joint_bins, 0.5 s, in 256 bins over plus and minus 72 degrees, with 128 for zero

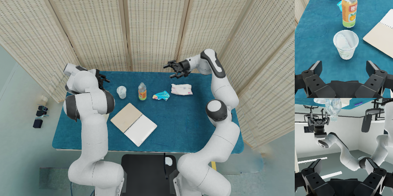R joints -35 78 59 -52 26 75 30, 660 -112 297, -43 90 0, -90 -43 0, 85. L joints -4 42 30 -94 -62 98 96, 633 324 132, 5 -70 -71, -100 -3 -4, 85. Camera -86 15 1228, 50 1 -87, 3 -100 1

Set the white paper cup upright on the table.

128 128 128 128 128 128 128 254 128 128 128 128 128 129 128 254
